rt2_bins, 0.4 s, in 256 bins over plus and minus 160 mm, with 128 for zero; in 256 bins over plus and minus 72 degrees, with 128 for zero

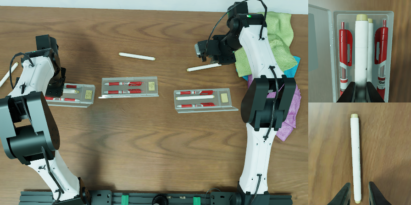R 500 -184 71, 7 27 -96, 97 19 12, 18. L 374 377 56, 4 26 -97, 100 -5 3, 12. Camera 37 40 930, 32 -2 -95, 1 -100 2

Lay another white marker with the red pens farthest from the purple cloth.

0 129 126 128 128 128 128 208 129 128 128 128 128 128 255
